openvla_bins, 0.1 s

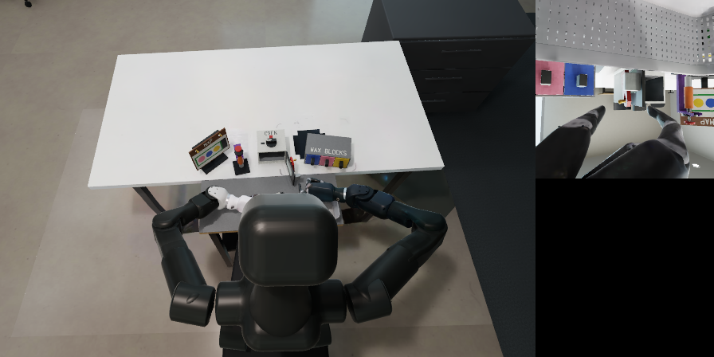R 149 15 1203, -38 -51 78, -90 39 -18, 48, tips 0 86 170, 0 151 180, -12 94 122, -29 102 125, -46 106 121. L 2 91 1258, 68 -39 62, 68 65 -34, 57, tips -3 95 159, -3 173 161, 11 110 106, 31 106 108, 49 108 108. Camera 1174, -1 -46 -89

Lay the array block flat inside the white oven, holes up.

128 128 128 128 128 128 123 128 128 128 128 128 128 128 128 128 128 128 128 128 128 128 128 131 127 128 128 128 175 128 128 128 128 128 128 128 128 128 128 128 128 128 128 128
